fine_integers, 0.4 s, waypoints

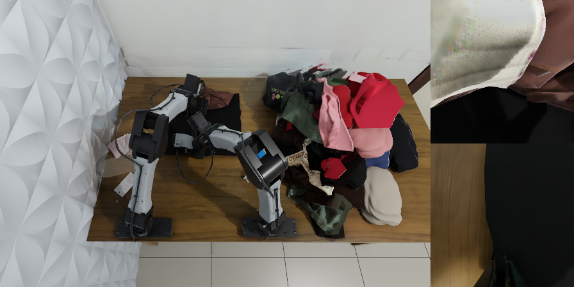R 304 85 38, 9 53 -84, 99 0 10, 9. L 538 72 40, 49 -5 -87, -16 -99 -4, 98. Camera -130 -20 935, 47 -1 -88, 0 -100 1
30372,8505,3843,-19108,-19650,-6597,878,53766,7237,3965,30184,-2586,8061,9820

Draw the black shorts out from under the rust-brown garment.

29224,8540,3862,-19104,-19737,-6507,0,53760,7210,3963,30179,-2594,8033,9820
